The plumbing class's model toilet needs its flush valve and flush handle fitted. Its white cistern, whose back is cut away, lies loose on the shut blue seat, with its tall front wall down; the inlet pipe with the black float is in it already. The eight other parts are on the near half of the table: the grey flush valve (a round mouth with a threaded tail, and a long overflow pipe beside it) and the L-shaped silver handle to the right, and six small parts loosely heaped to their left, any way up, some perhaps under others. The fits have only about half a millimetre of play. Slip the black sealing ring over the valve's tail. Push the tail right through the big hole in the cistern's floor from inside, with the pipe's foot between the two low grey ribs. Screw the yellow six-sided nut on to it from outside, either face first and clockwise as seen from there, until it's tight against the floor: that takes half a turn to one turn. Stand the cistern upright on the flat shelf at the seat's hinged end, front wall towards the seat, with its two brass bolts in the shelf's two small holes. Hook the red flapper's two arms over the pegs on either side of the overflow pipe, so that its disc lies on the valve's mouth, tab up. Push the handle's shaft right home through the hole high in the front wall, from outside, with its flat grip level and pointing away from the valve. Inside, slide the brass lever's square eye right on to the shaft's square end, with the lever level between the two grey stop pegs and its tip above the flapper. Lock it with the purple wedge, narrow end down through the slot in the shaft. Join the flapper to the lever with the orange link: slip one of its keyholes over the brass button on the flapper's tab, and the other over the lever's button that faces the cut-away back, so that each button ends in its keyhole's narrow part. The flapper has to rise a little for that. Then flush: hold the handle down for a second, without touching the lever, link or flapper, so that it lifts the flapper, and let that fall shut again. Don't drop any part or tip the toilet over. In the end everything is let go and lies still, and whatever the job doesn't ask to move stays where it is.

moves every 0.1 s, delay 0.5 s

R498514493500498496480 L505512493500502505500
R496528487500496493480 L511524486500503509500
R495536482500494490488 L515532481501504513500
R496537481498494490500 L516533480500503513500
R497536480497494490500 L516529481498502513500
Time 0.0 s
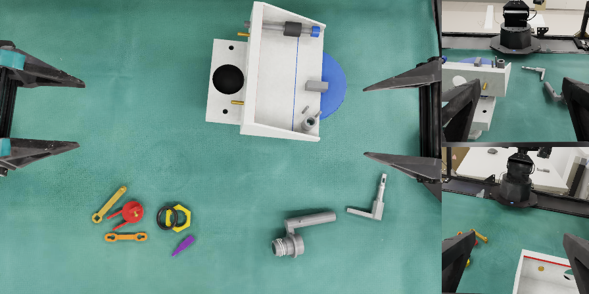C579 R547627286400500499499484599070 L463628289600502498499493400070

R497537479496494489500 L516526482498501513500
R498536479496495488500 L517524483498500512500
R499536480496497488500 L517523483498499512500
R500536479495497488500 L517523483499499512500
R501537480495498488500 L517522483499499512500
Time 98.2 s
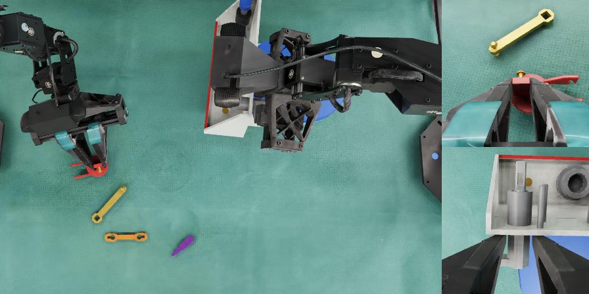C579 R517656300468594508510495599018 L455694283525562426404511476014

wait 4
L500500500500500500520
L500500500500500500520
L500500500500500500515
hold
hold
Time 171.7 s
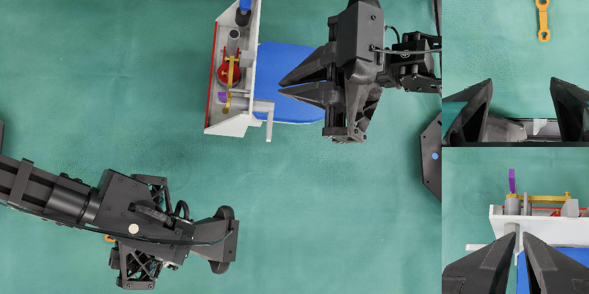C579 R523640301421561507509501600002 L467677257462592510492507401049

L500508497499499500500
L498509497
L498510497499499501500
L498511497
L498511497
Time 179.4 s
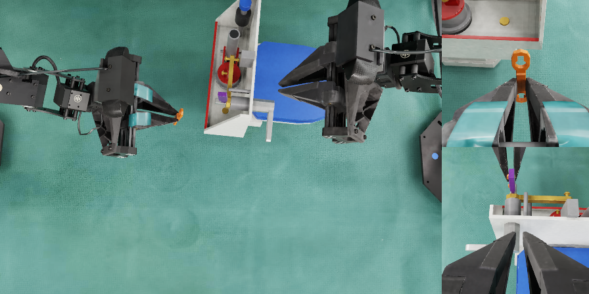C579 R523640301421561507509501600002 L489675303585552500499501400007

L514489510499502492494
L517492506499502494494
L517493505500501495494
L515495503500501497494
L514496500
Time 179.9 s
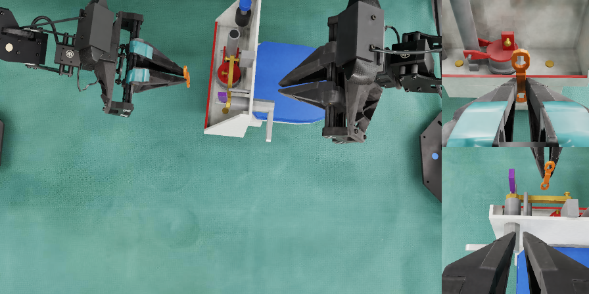C579 R523640301421561507509501600002 L492668316596527494494499400007

L514496498
L514497497
L513497497
L513496497
L510496498
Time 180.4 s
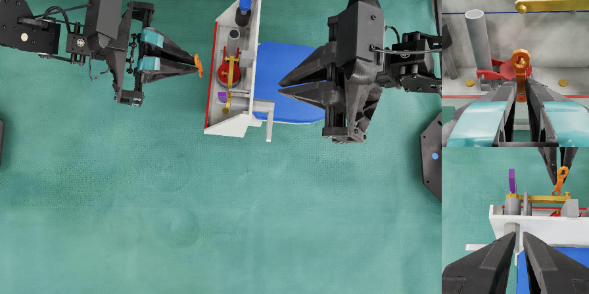C579 R523640301421561507509501600002 L497666319597521493493499400007

L508496497
L506497498
L505497498
L505496498
L505496498
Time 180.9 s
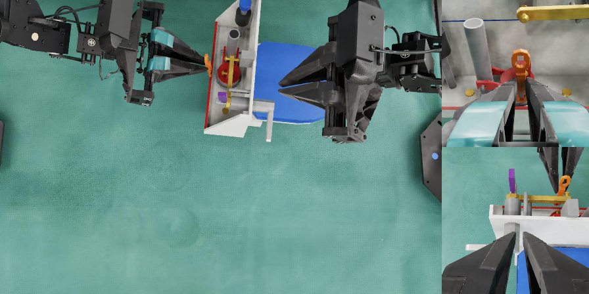C579 R523640301421561507509501600002 L501666319597521493493500400007

L504497498
L502498498
hold
hold
hold
hold
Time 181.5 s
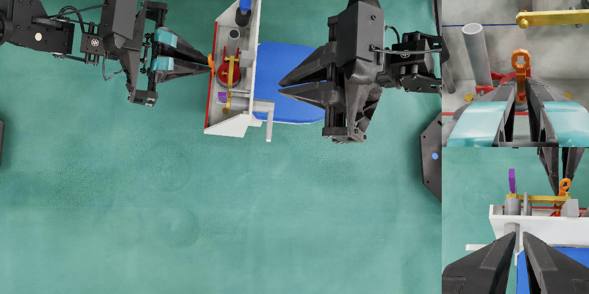C579 R523640301421561507509501600002 L502665319598521492492500400007

L503499499
L506498499
L506498499
L504499500
L501501501
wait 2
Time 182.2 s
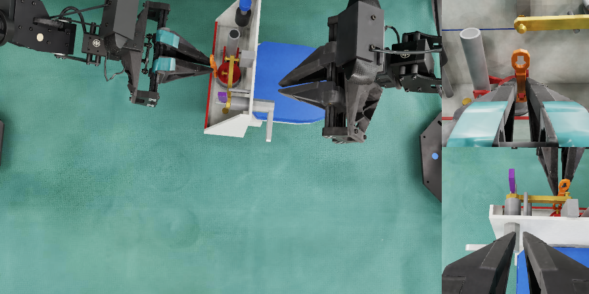C579 R523640301421561507509501600002 L503665319598520492492499400007

hold
L501501501
L502500500
L503501500
L504500499
L505500499
L505500499
L504499499
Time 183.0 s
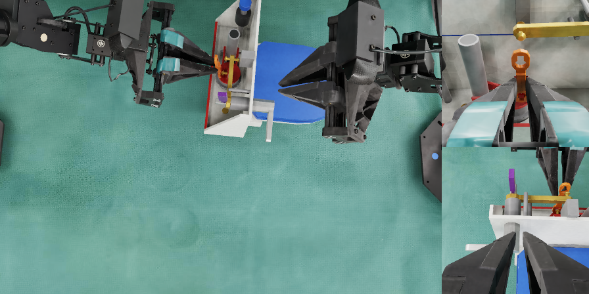C579 R523640301421561507509501600002 L504664318598520492492499400007

L504499500
L503500499
L502499500
hold
hold
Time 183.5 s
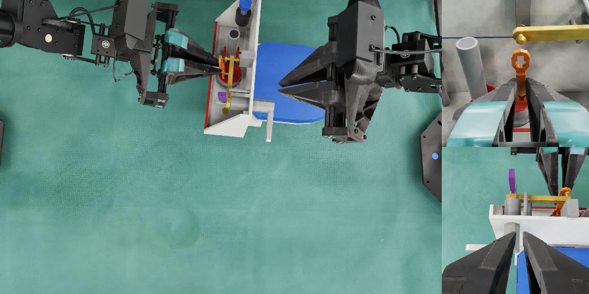C579 R523640301421561507509501600002 L506665318598520492492499400007

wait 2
L500499499
L499498499500499501494
L499496499
L498493500
L498490500502500499494
L498489500504500499494
L498488500505500499494
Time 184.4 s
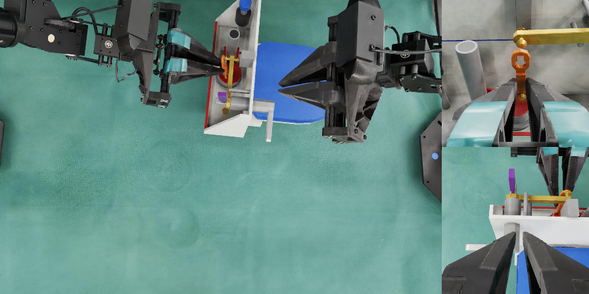C579 R523640301421561507509501600002 L507665318598521492492499400007

L498489501507499499494
L499491500506500499494
L499493500503500499494
L499495499
L499495499
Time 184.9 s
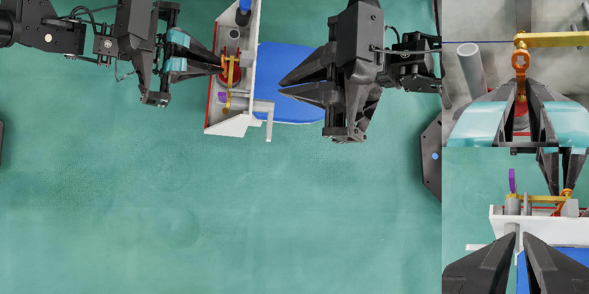C579 R523640301421561507509501600002 L506663318597522493493500400007

L499495500
L499495500
L499496500
L499498500
hold
hold
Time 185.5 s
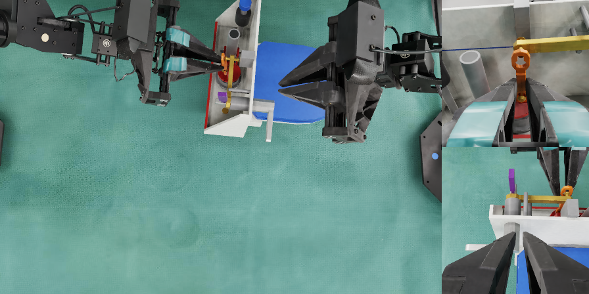C579 R523640301421561507509501600002 L506662318597522495493505400007

hold
hold
L500501500
L501501500
L501501500
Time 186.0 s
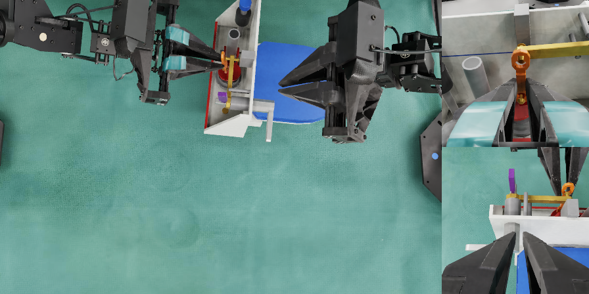C579 R523640301421561507509501600002 L506660319598521495494506400007

L502500499
L503500499
L504500499
L504499500
L503499500
L504499500500500501494
L504499500
L504498500500500502494
L503497500
L502497500501500503494
L502498500501500503494
L502498500
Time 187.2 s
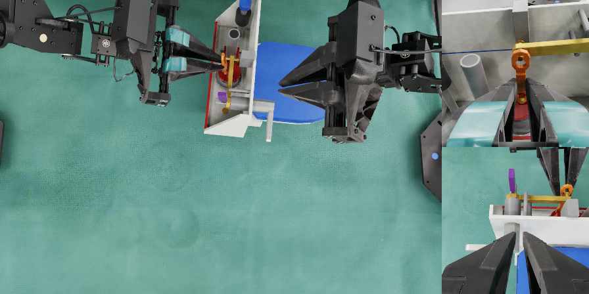C579 R523640301421561507509501600002 L507661318597522495494506400007

L502498500500500502494
L502499500500500503494
L502498500501500503494
L501499499501500503494
L501499500500500503494
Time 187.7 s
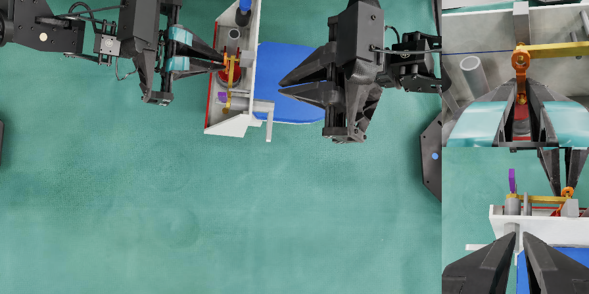C579 R523640301421561507509501600002 L507661318596526496494507400007

hold
hold
hold
hold
L502499500500500502494
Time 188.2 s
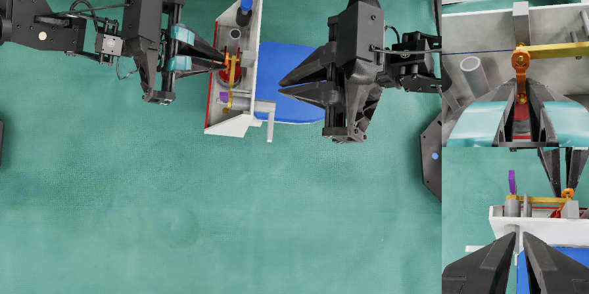C579 R523640301421561507509501600002 L507661318595530496494507400007

L503498499
L503498499501500503494
L503499499500500504494
L502498500
L501497501
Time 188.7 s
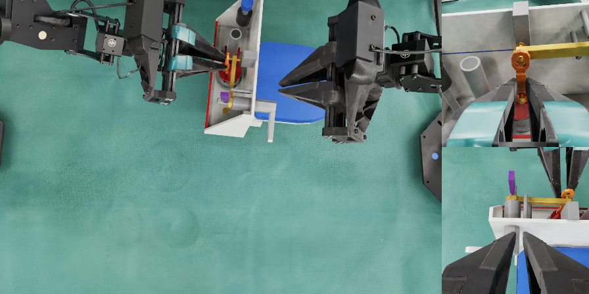C579 R523640301421561507509501600002 L508661318595531496493507400007

L501498500
L500498500
L500497500
L500497500
L500498501
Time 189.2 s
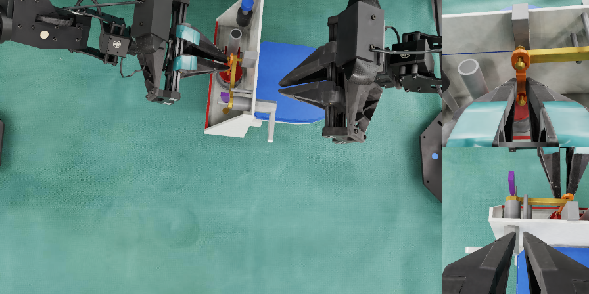C579 R523640301421561507509501600002 L508661318593536496493506400007

hold
hold
L500501500499500500494
L500503499498500502494
L499505499497500503494
L499506501497500503494
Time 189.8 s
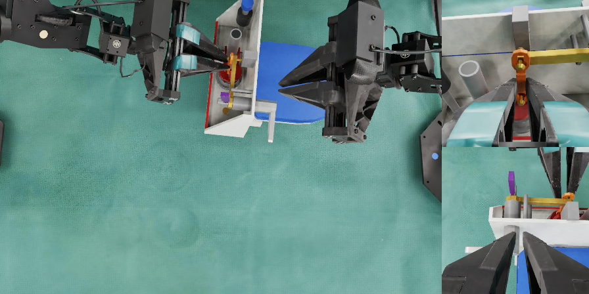C579 R523640301421561507509501600002 L509660318593536496493506400007

L499506500499500502520
L499505502500500502520
L499505502500500502515
L499505502
L499505502
L499505502
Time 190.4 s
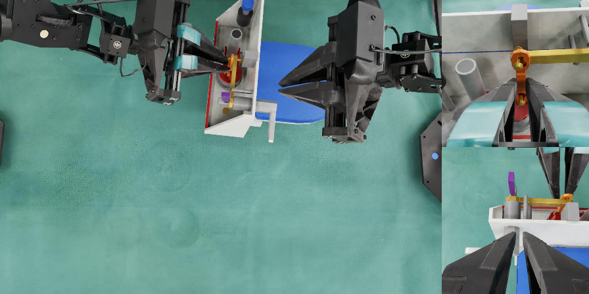C579 R523640301421561507509501600002 L509660317593537494493503400011

L499504502
L488499502499500501515
L480495503499500501515
L475491503500499500508
L482493501
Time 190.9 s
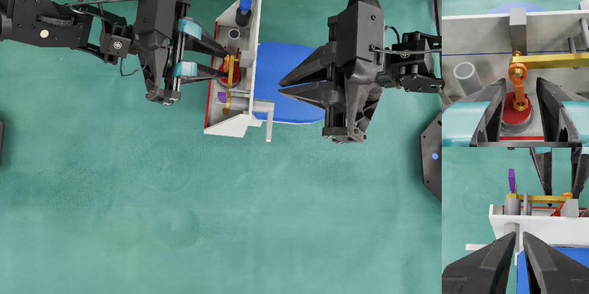C579 R523640301421561507509501600002 L509661317592538494492503400026

L484495499
L484497499
L484496501
L486497501
L488498500
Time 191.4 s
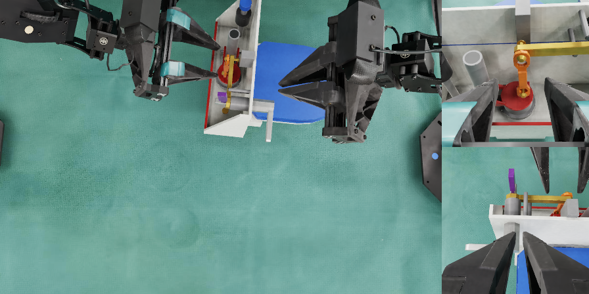C579 R523640301421561507509501600002 L503658319592538495493503400040

L489498499
L488499500
L488498500
L491500500
L494502499
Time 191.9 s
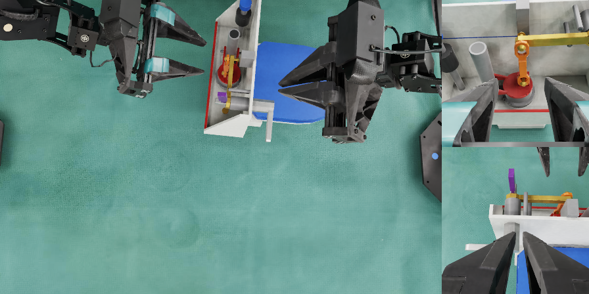C579 R523640301421561507509501600002 L498656319592538495493503400040

L496502499
L496503499
L496503499
L497502500
hold
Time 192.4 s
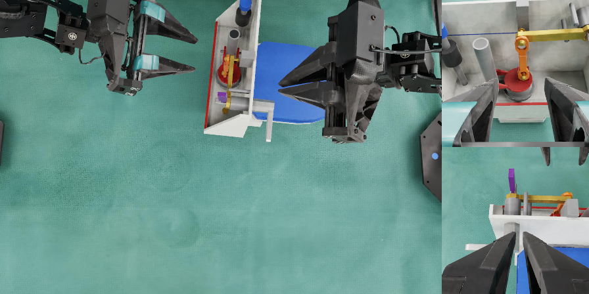C579 R523640301421561507509501600002 L496655319592538495493503400040

hold
hold
hold
R497508487500500497500
R493516475499500493500
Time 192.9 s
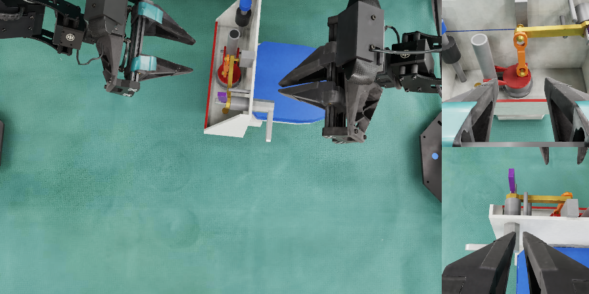C579 R523640301421561507509501600002 L495656319592538494493503400040

R493513474500498494500
R493511476501497495500
R493510480501499496500
R493510481500499496500
R495511486501498498500
R496511493
R498510497
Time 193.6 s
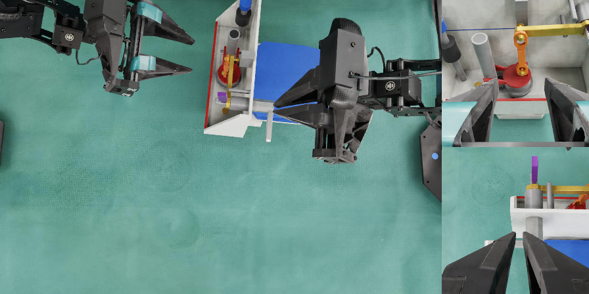C579 R522645295426567506510502599002 L495656319592538495493502400040

R500510497
R500509496
R500509496
R501508497
R501509497
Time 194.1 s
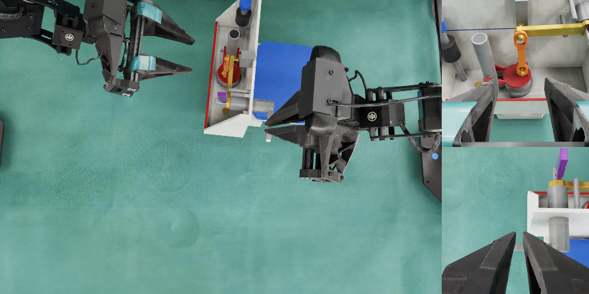C579 R519650290428569506510502599002 L495656319592538494493502400040

R501510497
R501509497
R502507497
R502505497
R502503497
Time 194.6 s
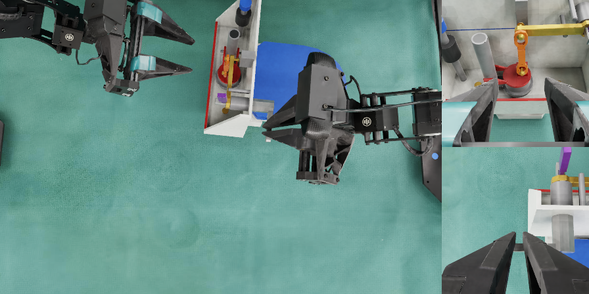C579 R519653290428569506510501599002 L495656319592538494493502400040

R502503497
R502503497
R501502498
R501502499
hold
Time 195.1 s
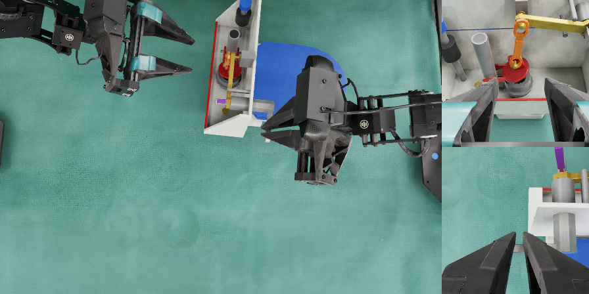C579 R519655290428569506510501599002 L495656319592538494493502400040

hold
hold
hold
hold
hold
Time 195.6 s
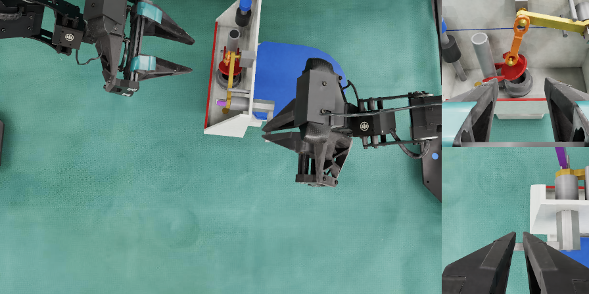C579 R519655289428569506510501600002 L495656319592538494493502400040

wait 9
R500495500
R500491500
R500488500
R499483500
R504475499500500501528
R510469499500500501528
R517463498501499502516
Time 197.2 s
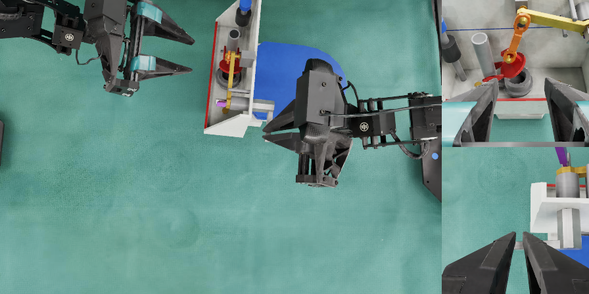C579 R520656289429570506510502599002 L495656319592538494493502400040

R521460497
R513470497
R505482497
R500491498
R498492498
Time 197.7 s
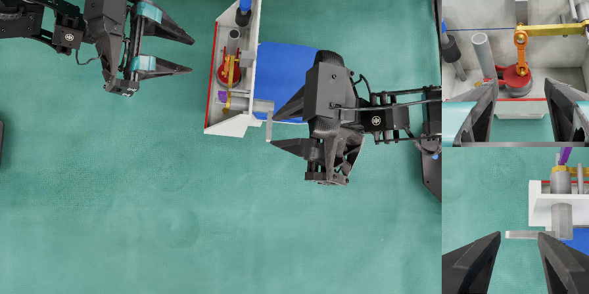C579 R523650289430572506511502599028 L495656319592538494493502400040

R498492499
R498492499
R498493499
R499496500
R499498500
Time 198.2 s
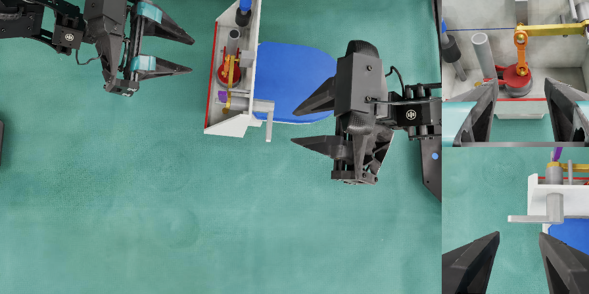C579 R527643288430571506510501599029 L495656319592538494493502400040

hold
hold
hold
hold
hold
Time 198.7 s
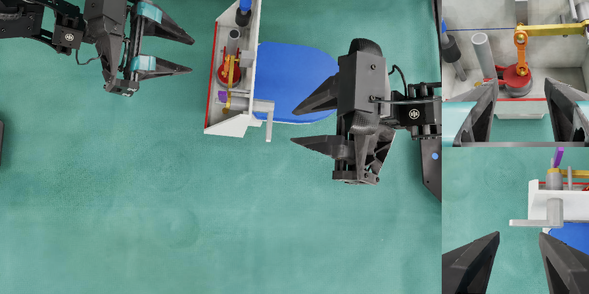C579 R527641288429570506510501600029 L495656319592538494493502400040

hold
hold
hold
hold
hold
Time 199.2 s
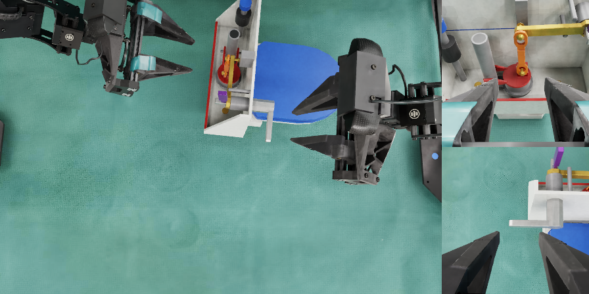C579 R527641288429570506510501600029 L495656319592538494493502400040

hold
hold
hold
hold
hold
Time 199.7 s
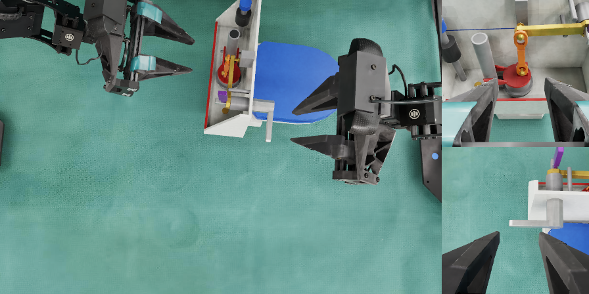C579 R527641288429570506510501600029 L495656319592538494493502400040

done
